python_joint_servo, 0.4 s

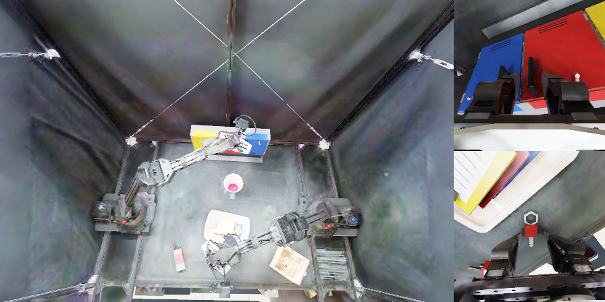R joints 21 48 -31 0 73 157, -199 46 14, 0 0 -100, -72 -69 0, 52. L joints 24 34 -41 18 74 -42, 302 -46 235, 44 -21 -87, 43 90 -1, 29. Camera -177 9 1139, 44 0 -90, 2 -100 1
right.servo_j([0.360, 0.836, -0.548, 0.003, 1.267, 2.744])
right.gripper.move(0.052)
left.servo_j([0.427, 0.591, -0.714, 0.318, 1.290, -0.739])
left.gripper.move(0.029)

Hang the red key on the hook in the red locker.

right.servo_j([0.353, 0.841, -0.542, -0.001, 1.269, 2.742])
left.servo_j([0.432, 0.612, -0.704, 0.326, 1.284, -0.755])
left.gripper.move(0.030)
